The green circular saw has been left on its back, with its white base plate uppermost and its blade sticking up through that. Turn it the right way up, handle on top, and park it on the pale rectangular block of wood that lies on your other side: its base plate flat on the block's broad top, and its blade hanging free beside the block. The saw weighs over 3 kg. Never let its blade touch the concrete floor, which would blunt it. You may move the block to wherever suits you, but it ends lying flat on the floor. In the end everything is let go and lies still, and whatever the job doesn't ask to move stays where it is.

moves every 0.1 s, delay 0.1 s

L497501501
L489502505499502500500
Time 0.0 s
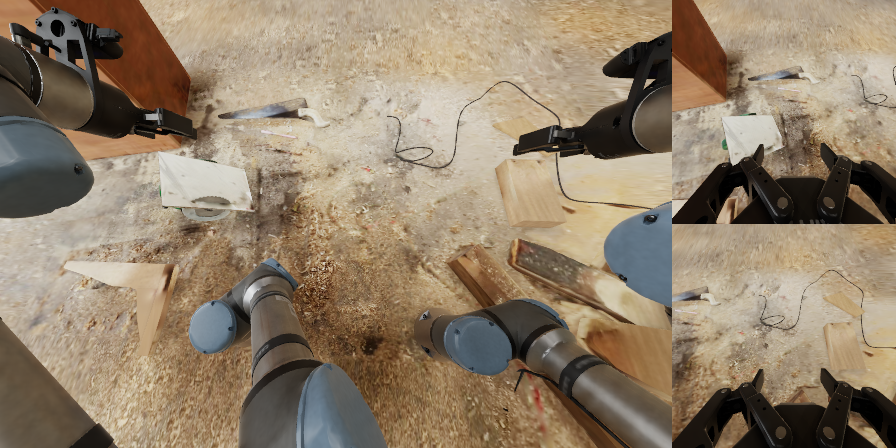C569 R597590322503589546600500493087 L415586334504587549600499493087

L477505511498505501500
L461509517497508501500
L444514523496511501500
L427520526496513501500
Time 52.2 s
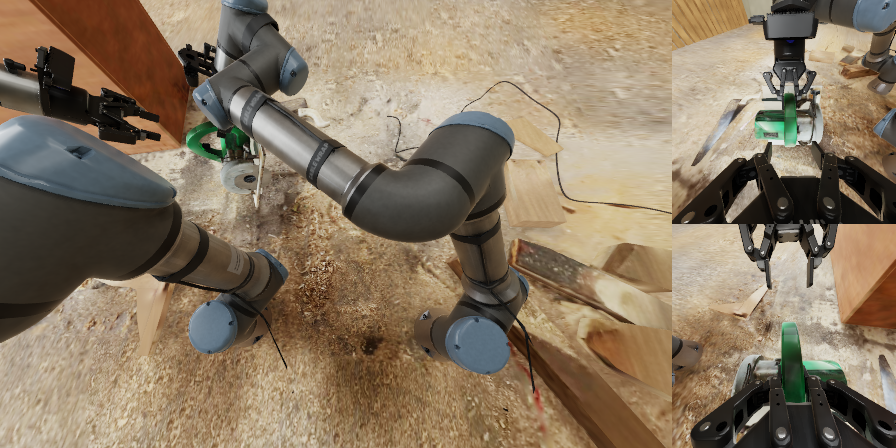C569 R413618366444581481470502595031 L383605358567571523533500406065

R519485501501505502490
R519485501501505502490
R520485501501505502490
R521484501501505502490
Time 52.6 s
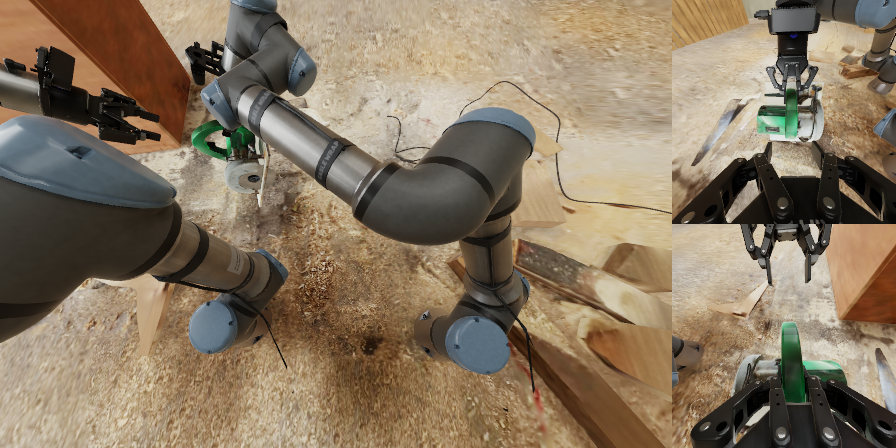C569 R417617366444581483473502596031 L383605358567571523533500406065

R522484501501505502490
R522484501501505502490
R523484502502505502490
R523485502502505502490
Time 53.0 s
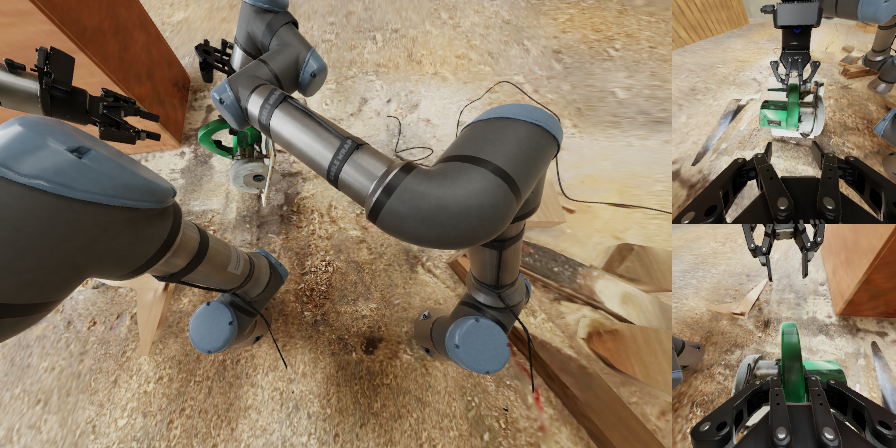C569 R423616366443581485478502597031 L383605358567571523533500406065

R523485502502505502490
R522485502501505502490
R522485501501505503490
R522485501501505503490
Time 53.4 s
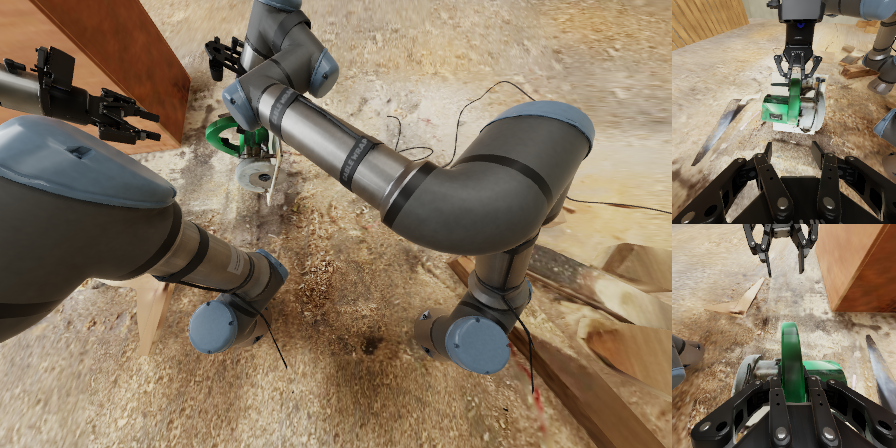C569 R429615367443581488482502598031 L383605358567571523533500406065

R522485501501505502490
R522485501501505502490
R523485502501505502490
R523485502502505502490
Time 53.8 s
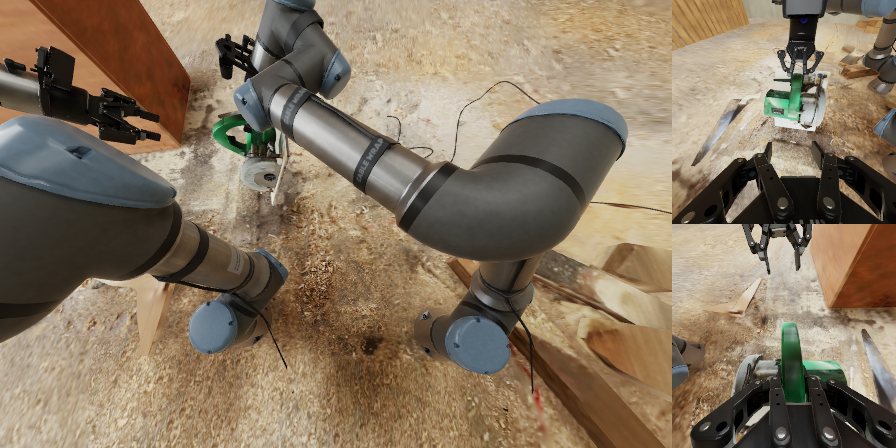C569 R435614367442581490486502599031 L383605358567571523533500406065

R523485502502505502490
R522485502502505502490
R522485502501505502490
R522485501501505502490
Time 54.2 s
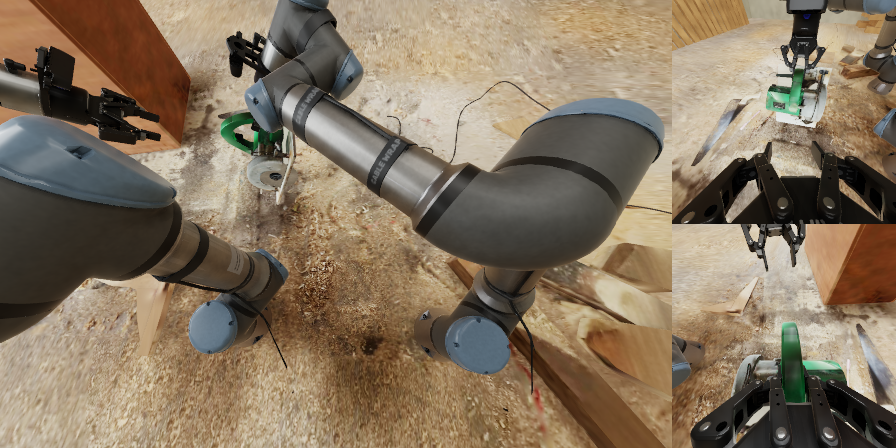C569 R441613367442581493490502599031 L383605358567571523533500406065

R522485501501505502490
R523486501501505502490
R523486502502505502490
R523486502502505502490
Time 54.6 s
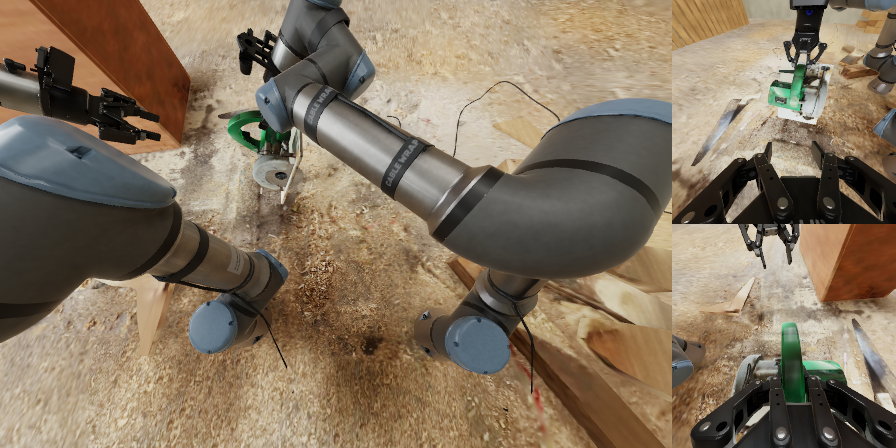C569 R446612367441581495494502600031 L383605358567571523533500406065

R523486502502505502490
R522486502502505502490
R522486502501505502490
R522486502501505502490
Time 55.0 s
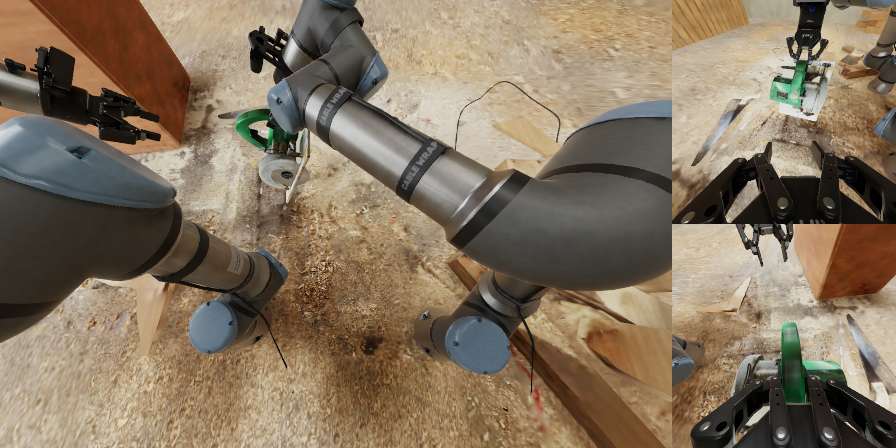C569 R452611367441581498498501600031 L383605358567571523533500406065

R522486502501505502490
R523486502501505502490
R523486502502505502490
R523486502502505502490
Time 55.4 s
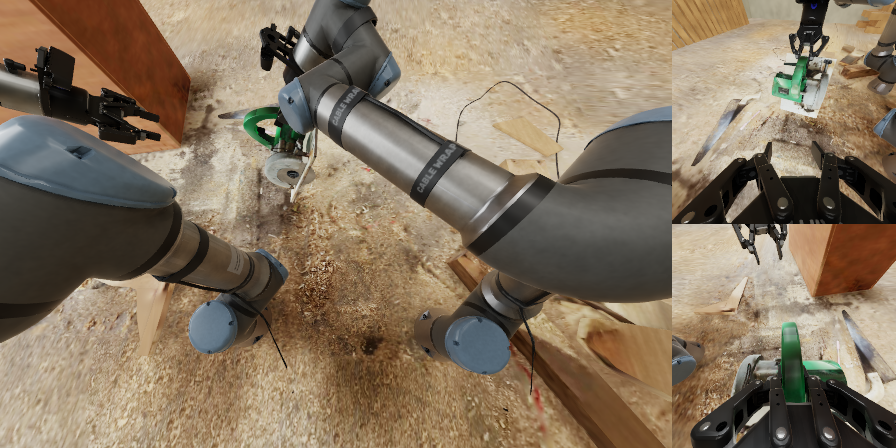C569 R458610368441581500502502600031 L383605358567571523533500406065

R523487502502505502490
R522487502502505502490
R522487502501505502490
R522487502501505502490
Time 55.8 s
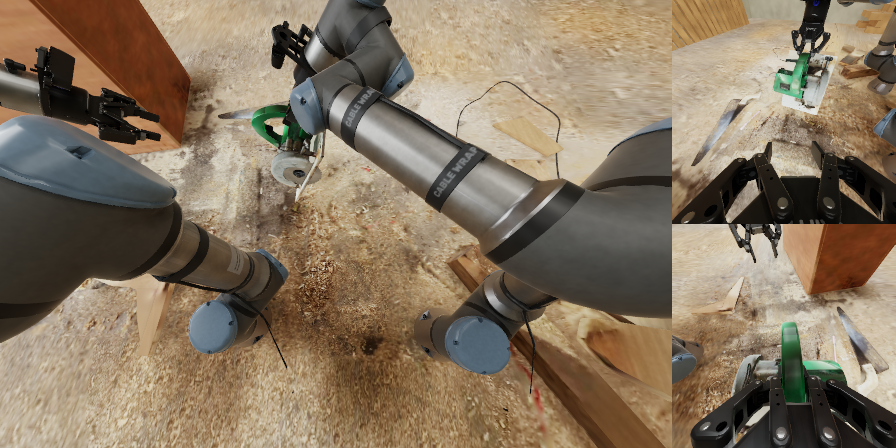C569 R463609368441581502506501600031 L383605358567571523533500406065

R522487502501505502490
R523487502502505502490
R523487502502505502490
R523487502502505502490
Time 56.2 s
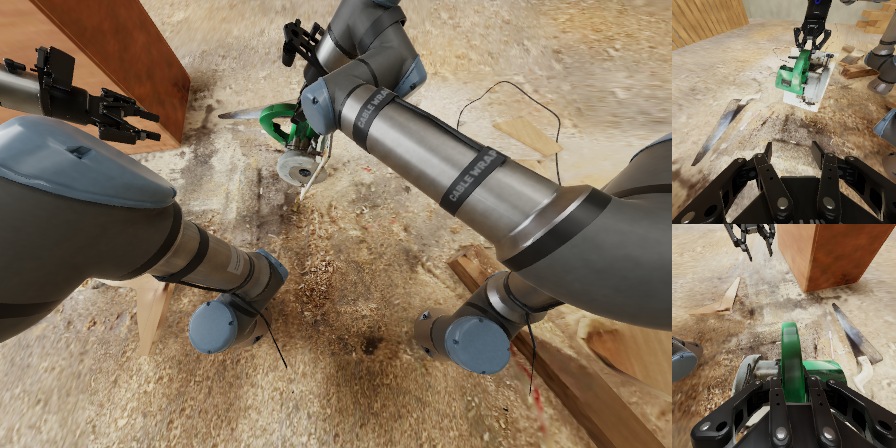C569 R469608368441581505510502599031 L383605358567571523533500406065

R523487502502505502490
R522488502502505501490
R522488502501505501490
R522488502501505501490
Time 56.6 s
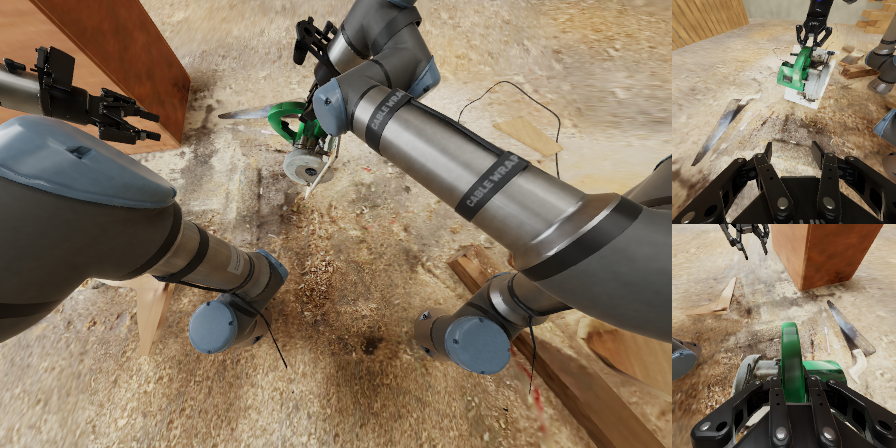C569 R476607368442581508515501599031 L383605358567571523533500406065

R522488502501505502490
R523488502501505502490
R523489501502506502490
R523488502502506502490
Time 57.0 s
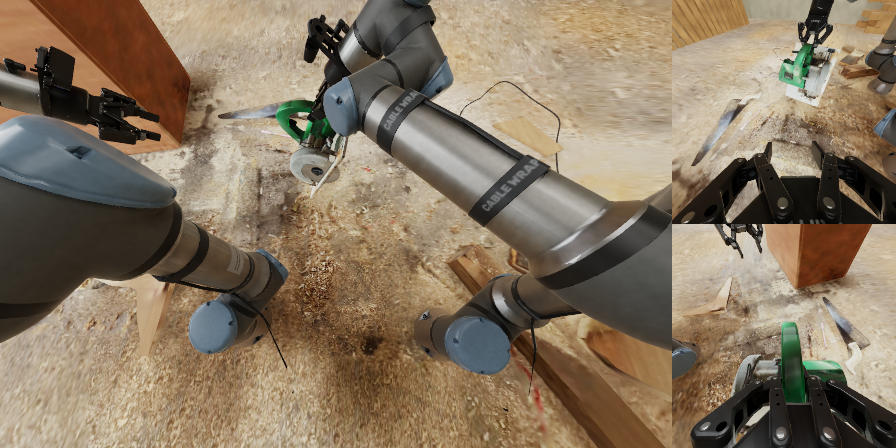C569 R481607369442581510519502598031 L383605358567571523533500406065

R523488502502506502490
R522488502502505501490
R522489502502505501490
R522489502502505501490
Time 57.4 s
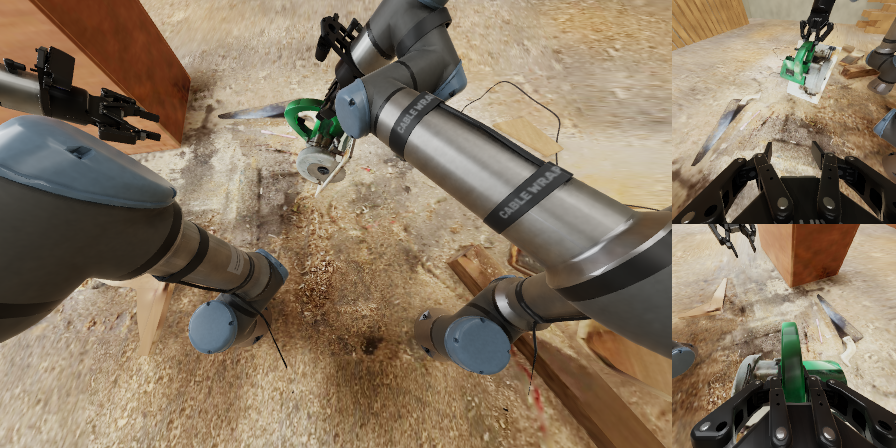C569 R487606369443581513524501597031 L383605358567571523533500406065

R523489502502505502490
R523489502502505502490
R523489502502505502490
R523489502502505502490
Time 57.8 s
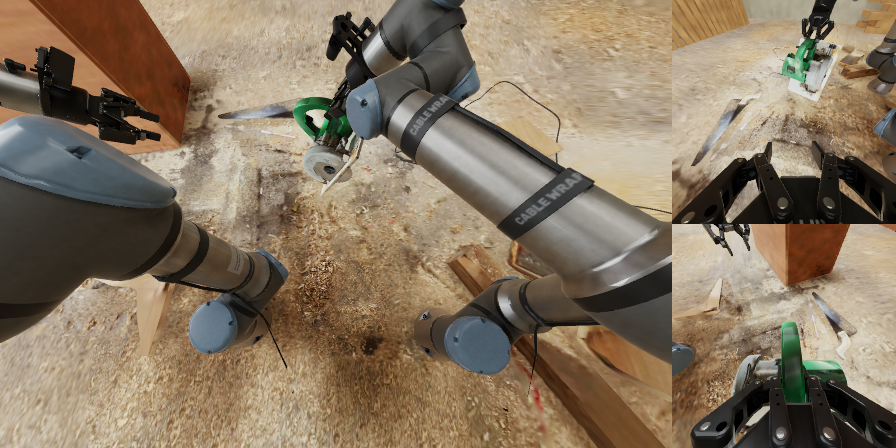C569 R493605369443581516528501596031 L383605358567571523533500406065

R523489503501505502490
R522489503501505501490
R522489503501505501490
R522490502502505501490
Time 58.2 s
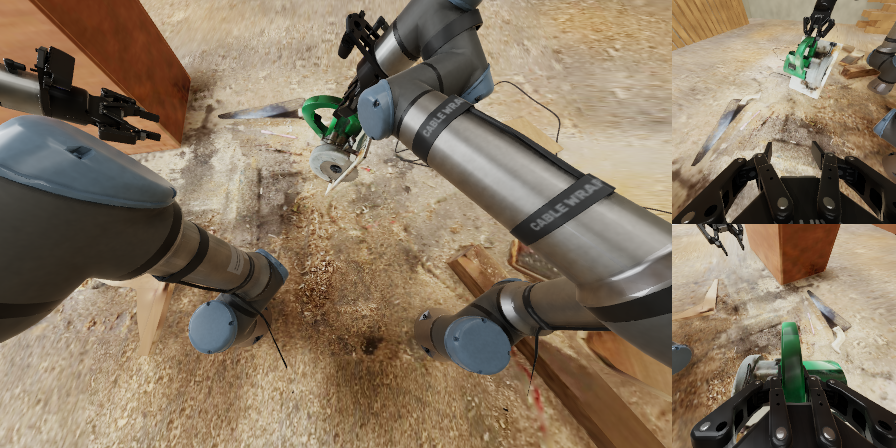C569 R498605369444581518531501595031 L383605358567571523533500406065

R523490502502505501490
R524490502502505501490
R524490502502505502490
R524490502502505502490
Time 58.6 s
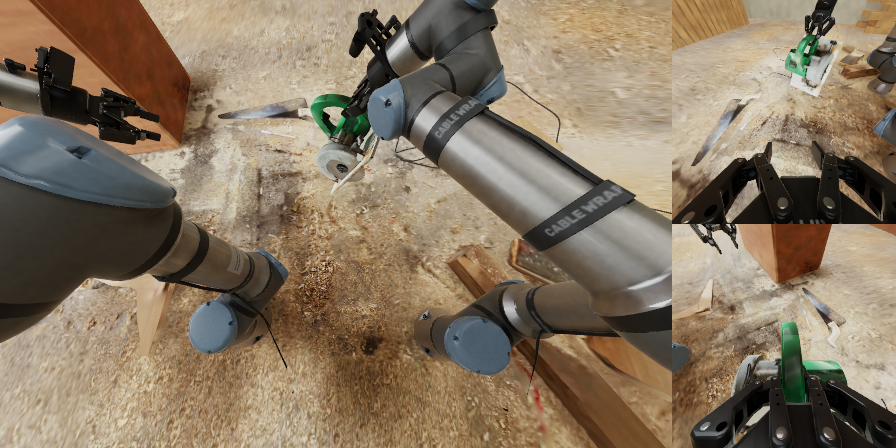C569 R505604370445581520536501593031 L383605358567571523533500406065

R523490502502505502490
R522490502502505502490
R522490502502505501490
R522490503502505501490
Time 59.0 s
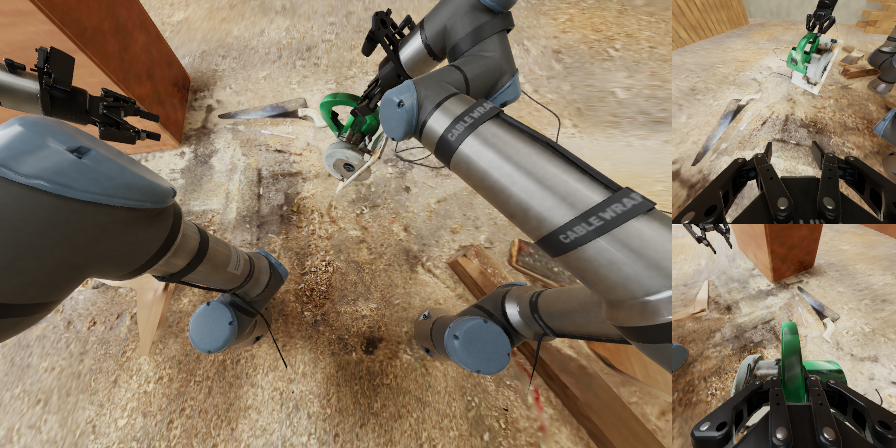C569 R510604370446581522540501592031 L383605358567571523533500406065

R523490503502505501490
R523491503502505501490
R523491502502505501490
R523491502502505501490
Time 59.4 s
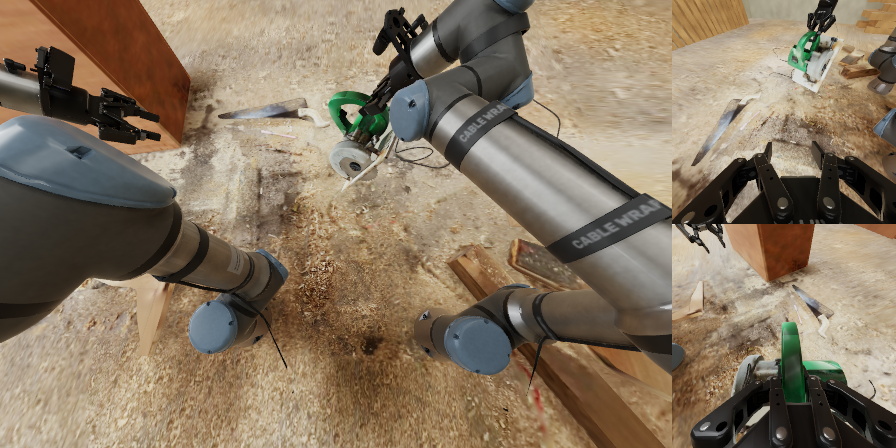C569 R516604370447581525543501590031 L383605358567571523533500406065

R524491502502505502490
R522491502502505502490
R522491503502505502490
R522491503502505501490
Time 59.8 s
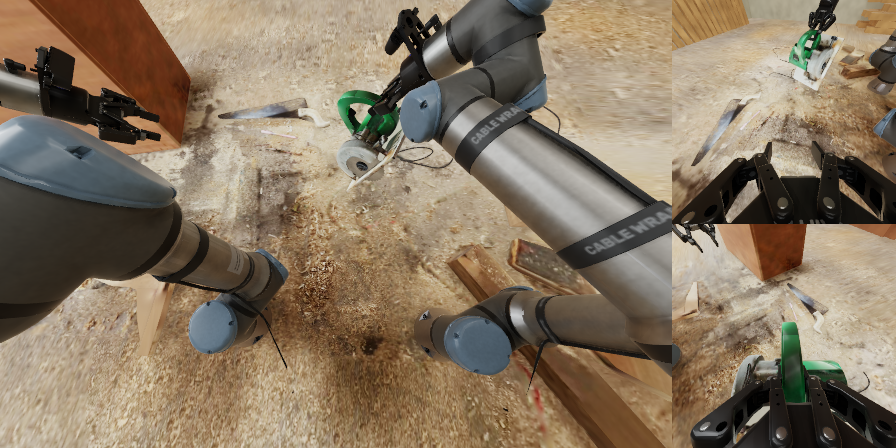C569 R522604370448581527547501588031 L383605358567571523533500406065

R522491503502505501490
R523491502502505501490
R524491502502505501490
R524492502501505501490
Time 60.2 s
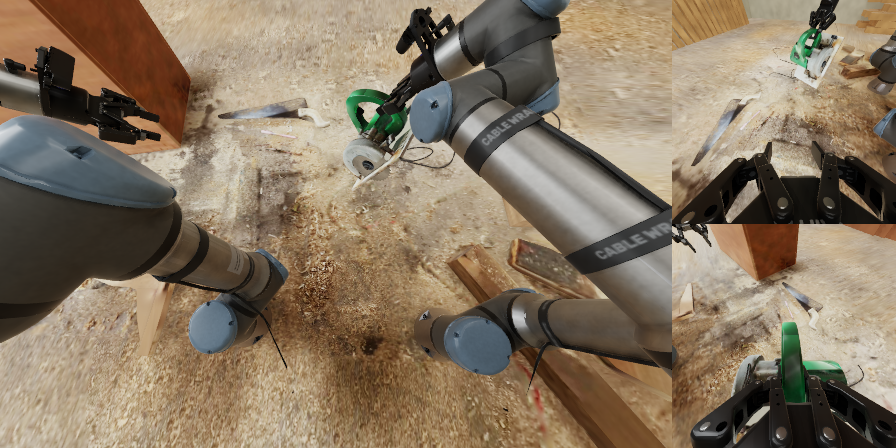C569 R528604370449581529551501586031 L383605358567571523533500406065

R524492503502505501490
R522492503502505501490
R522492502502505501490
R522492502502505501490
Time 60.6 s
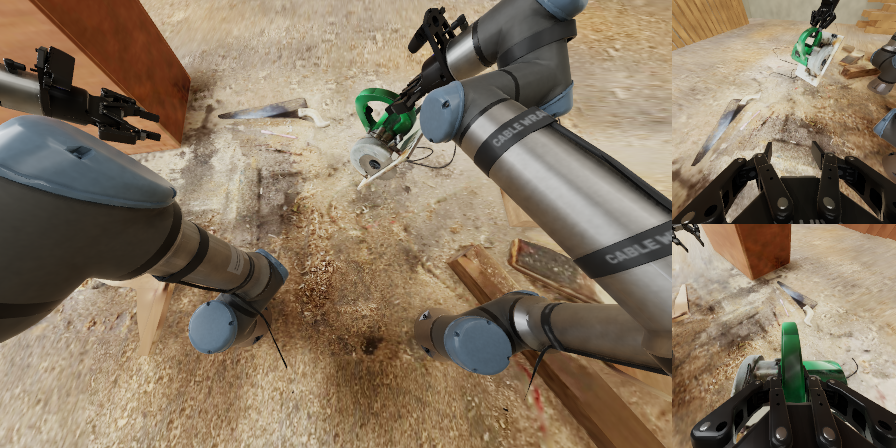C569 R534604371450581531554501584031 L383605358567571523533500406065

R523491503502505501490
R524491503502505501490
R524492503502506501490
R524492503502506501490
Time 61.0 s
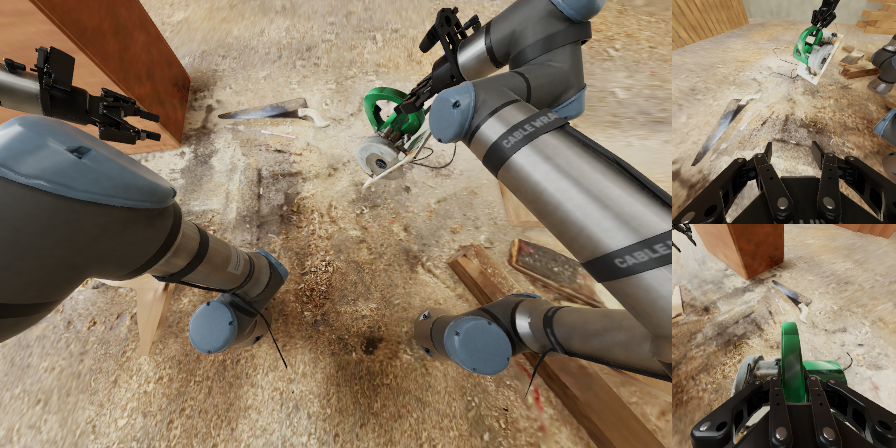C569 R539604371452581533557501582031 L383605358567571523533500406065

R524492502502506501490
R522492503502505501490
R522492503502505501490
R522492503502505501490
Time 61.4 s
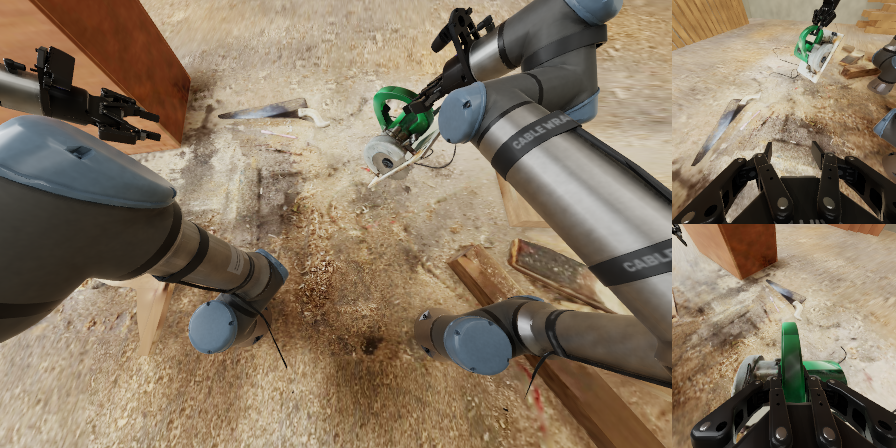C569 R545604371453581535561501579031 L383605358567571523533500406065

R523492503502505501490
R524491503502505501490
R524491503502505501490
R524491503502505501490
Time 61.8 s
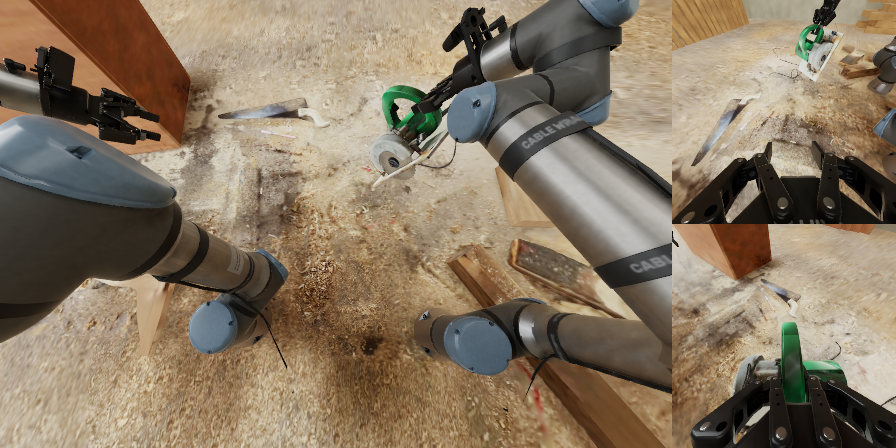C569 R550604371455581537565501576031 L383605358567571523533500406065

R524492502502505501490
R522492502502505501490
R522492502502505501490
R523492502502505501490
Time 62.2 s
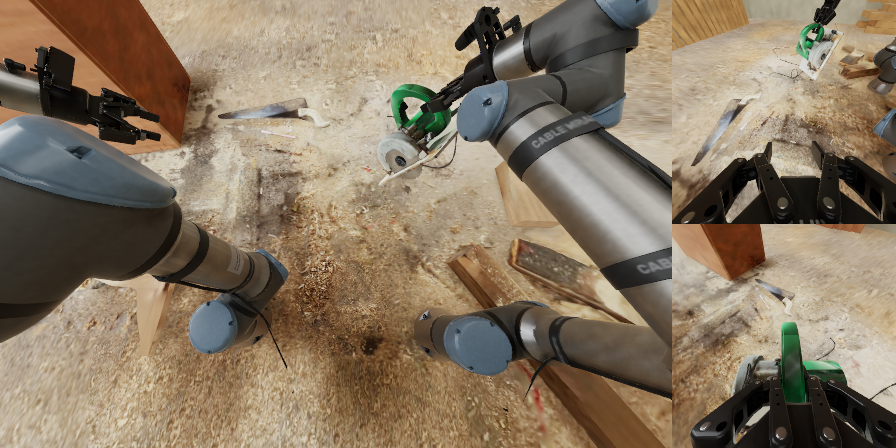C569 R557604371456581539568501573031 L383605358567571523533500406065

R523492503502505501490
R524492503502505501490
R524492503502505501490
R524492503502505501490
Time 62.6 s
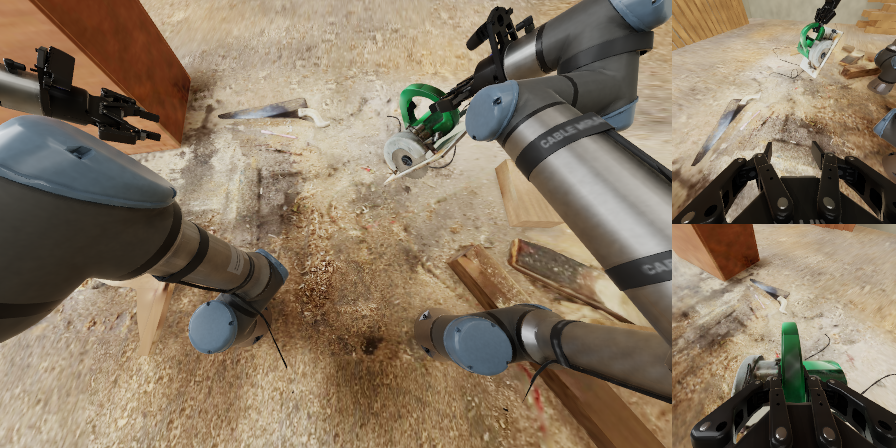C569 R562604372458581541571501571031 L383605358567571523533500406065

R524492503502505501490
R522492502502505501490
R522492502502505501490
R522492502502505501490
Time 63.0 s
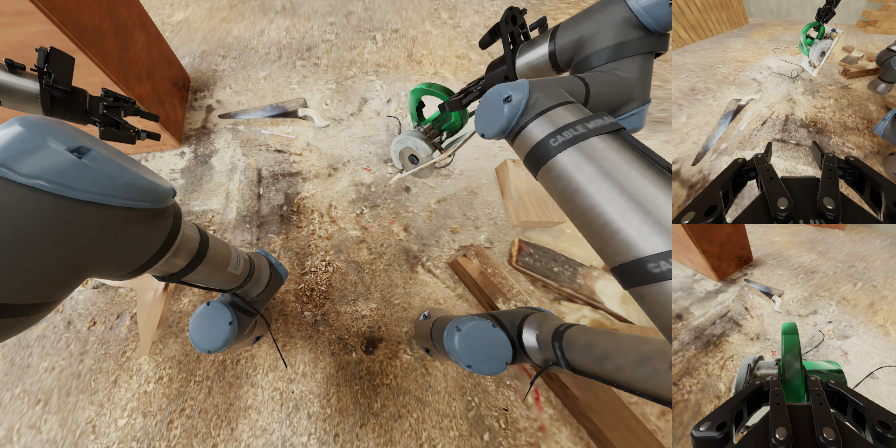C569 R568604372460581543574501568031 L383605358567571523533500406065

R523492503502505500490
R524491503502505500490
R524491503503505500490
R525491503503505500490
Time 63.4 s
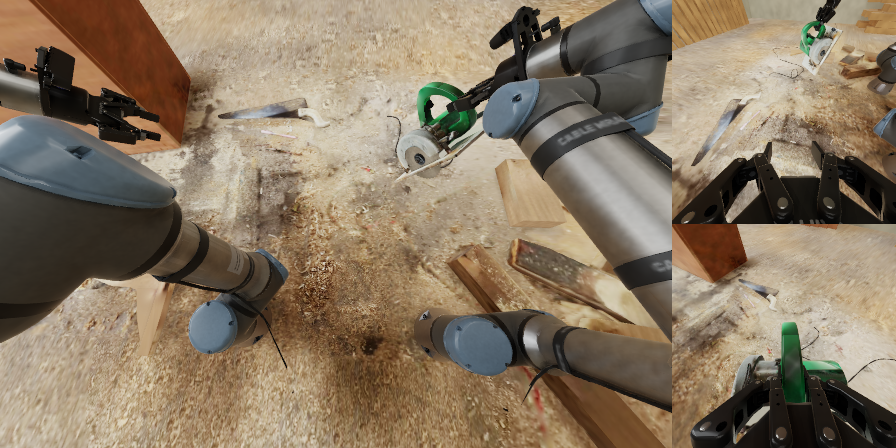C569 R574604372462581544577501564031 L383605358567571523533500406065

R525491503503505501490
R523491503502505501490
R523492503502505501490
R522492503502505501490
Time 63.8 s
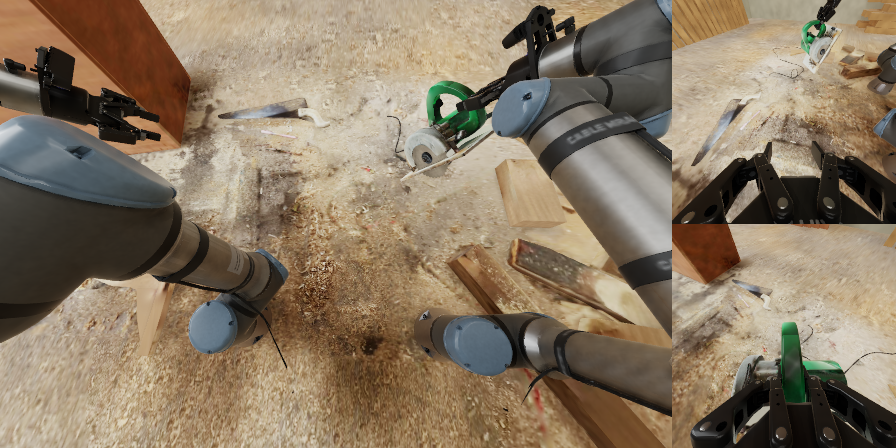C569 R580604372464581546580501561031 L383605358567571523533500406065

R523492503502505500490
R523492504502505500490
R524492504502505500490
R525492504502505500490
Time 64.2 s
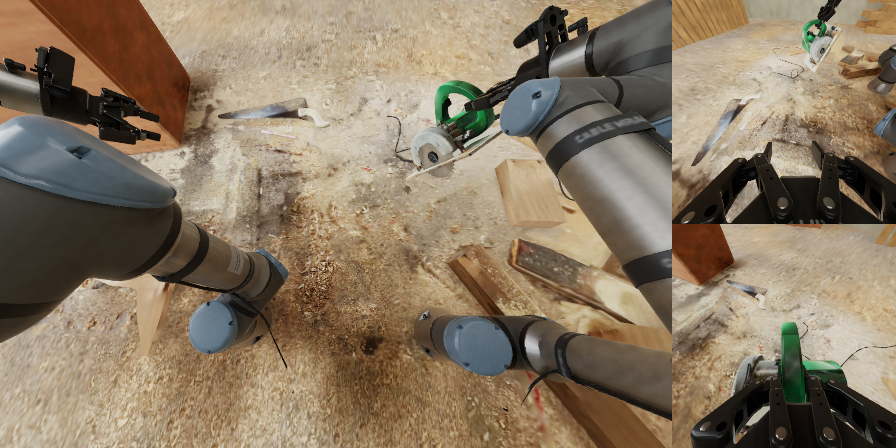C569 R585604372465581547582501558031 L383605358567571523533500406065

R525492504502505500490
R523492504502505500490
R523492504502505500490
R523492504502505501490
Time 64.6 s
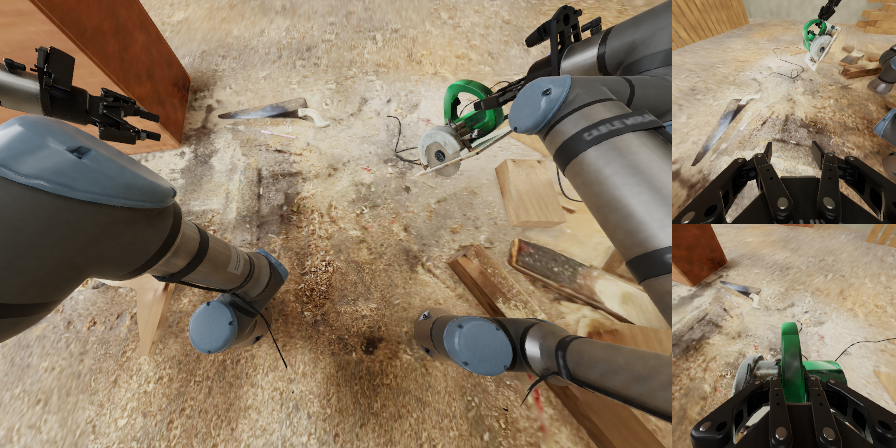C569 R591604372468581549584501554031 L383605358567571523533500406065

R524492504502505501490
R524492504502505501490
R524492504502505500490
R524492504502505500490
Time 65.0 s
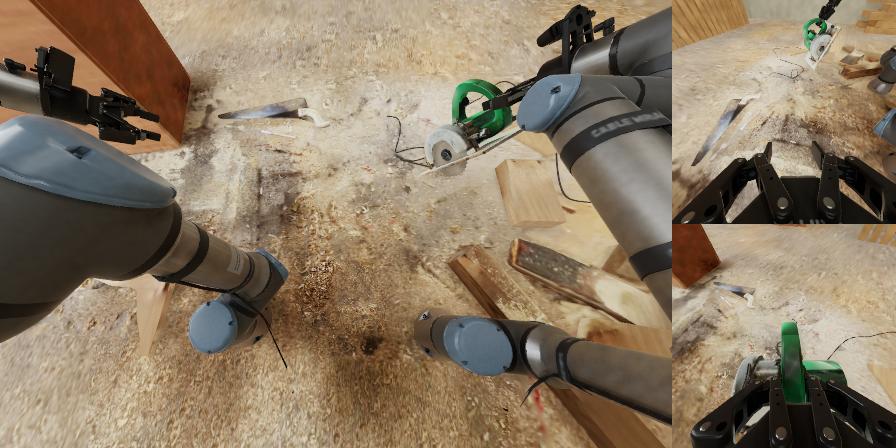C569 R597604373470581550586501551031 L383605358567571523533500406065

R525492504503505500490
R524492504503505500490
R524491504503505500490
R524491505503505500490
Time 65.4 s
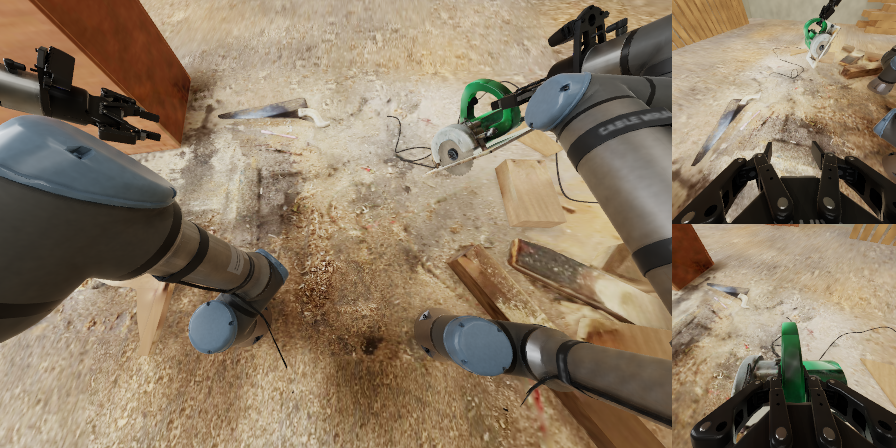C569 R603604373472581551588501547031 L383605358567571523533500406065

R524491505502505500490
R524491505502505500490
R525491504502505500490
R525492504502506500490
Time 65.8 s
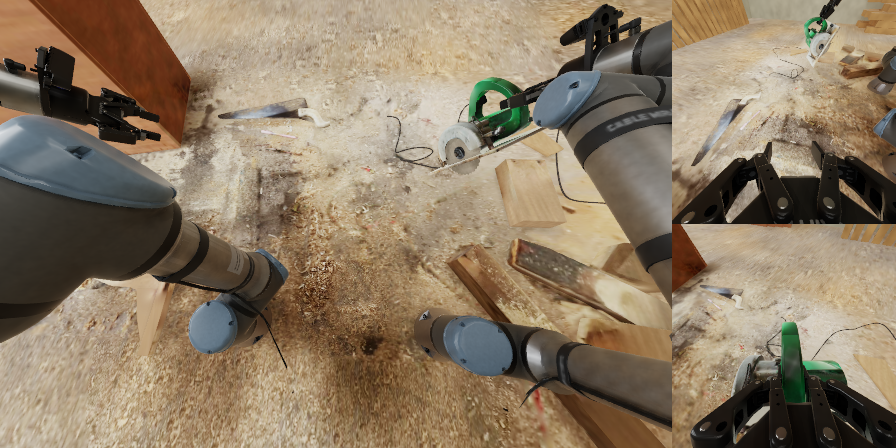C569 R609604373474581553590501543031 L383605358567571523533500406065

R525492503502506500490
R524492504502505500490
R524492504502505500490
R524491504502505500490
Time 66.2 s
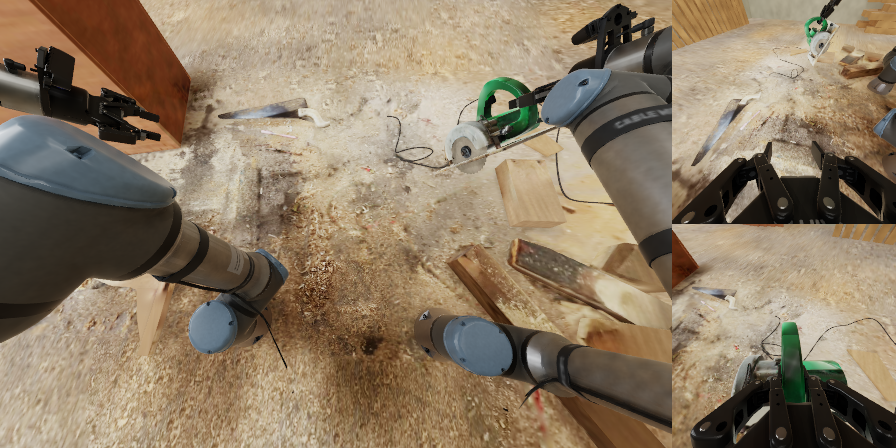C569 R615604373477581554592501539031 L383605358567571523533500406065

R524491504502505500490
R525491504502505500490
R525492504502505500490
R525492504502505500490
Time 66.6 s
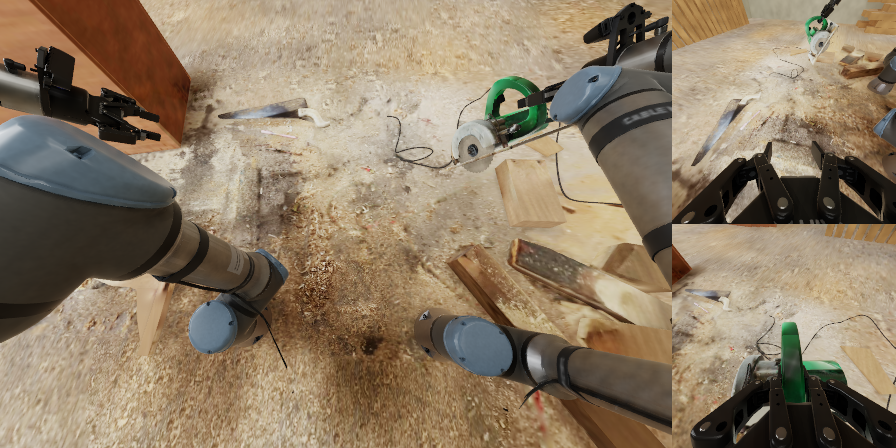C569 R621604373479581555594501535031 L383605358567571523533500406065

R525492504502505500490
R524492504502505500490
R524492504503505500490
R524492504503505499490
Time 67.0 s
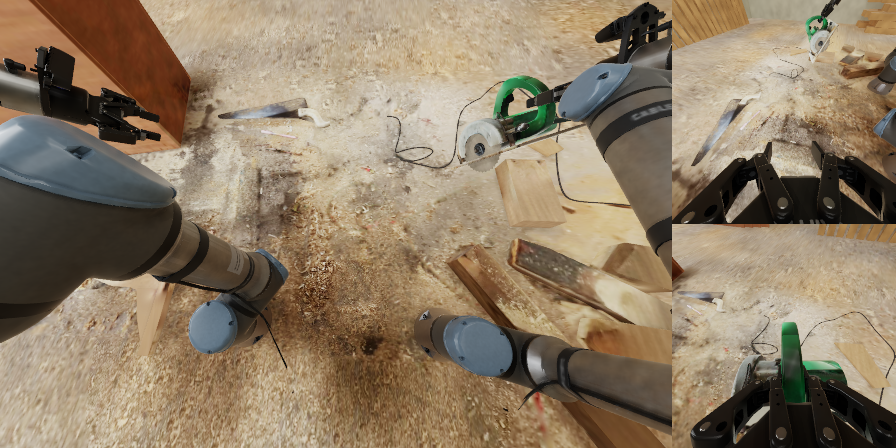C569 R627604374481581555595501531031 L383605358567571523533500406065

R525491504503505499490
R525491504503505499490
R526491504502505500490
R526491504502505500490
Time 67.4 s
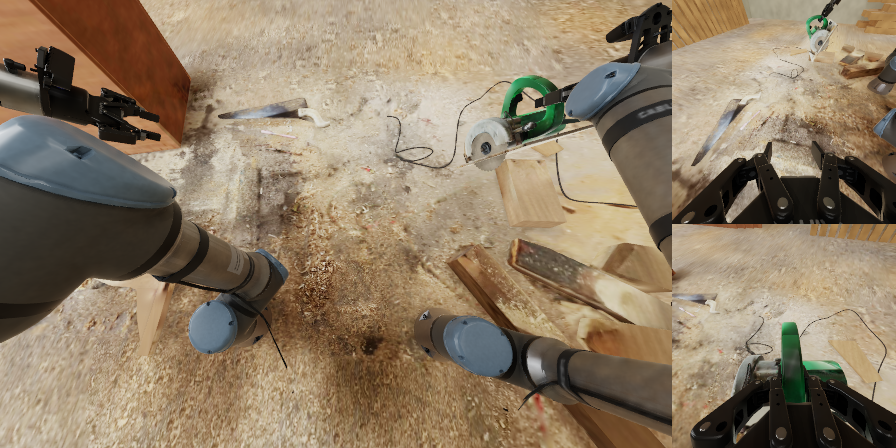C569 R632604374484581556596501527031 L383605358567571523533500406065

R526491505502506500490
R524492504502505500490
R524492504502505500490
R524492504502505499490
